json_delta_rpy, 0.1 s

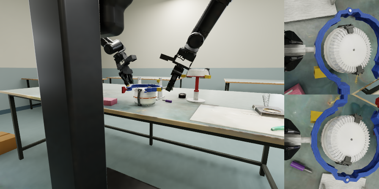R 325 -198 99, -9 41 -91, 97 23 1, 21. L 335 82 102, -12 -42 -90, -96 29 -1, 21. Camera -479 -451 212, 87 47 -18, 47 -88 0

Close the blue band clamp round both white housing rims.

{"right": {"position": {"x": -0.9, "y": -0.1, "z": -4.4}, "grip": 0.00}, "left": {"position": {"x": -0.9, "y": 0.0, "z": -3.9}, "grip": 0.00}}
